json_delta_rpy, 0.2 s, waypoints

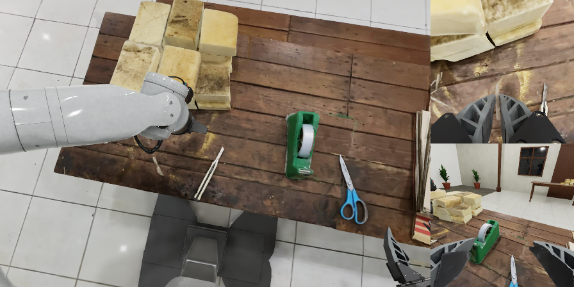R 260 -396 254, 88 39 -26, 41 -91 3, 79. L 425 119 117, 18 -3 -98, -17 -99 0, 4. Camera 247 -2 763, 22 4 -98, 19 -98 0

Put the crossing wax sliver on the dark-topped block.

{"left": {"position": {"x": 56.7, "y": -26.4, "z": 20.5}, "rotation": {"roll": -0.1, "pitch": -1.4, "yaw": 1.5}, "grip": 0.01}}
